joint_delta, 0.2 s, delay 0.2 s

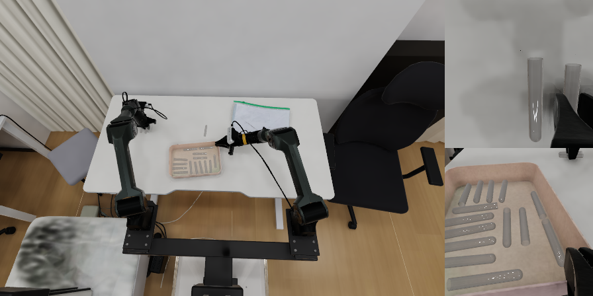R joints 17 162 -97 -85 -65 29, 392 35 54, -2 94 -35, 100 1 -1, 4. L joints 14 156 -120 -4 49 18, 505 438 14, 10 -1 -99, -1 -100 1, 12. Camera -187 -24 1106, 47 3 -88, 4 -100 -1

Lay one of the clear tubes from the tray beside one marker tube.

R501501506498514500499 L501510497497490509488
